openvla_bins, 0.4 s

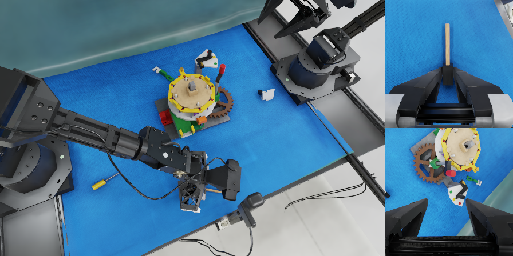R 193 -248 525, -57 53 63, -81 -47 -35, 52. L 23 172 622, 23 48 85, -16 88 -46, 13. Camera 646, 2 -46 -89

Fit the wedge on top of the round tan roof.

128 128 128 128 128 128 211 128 122 116 128 127 129 0
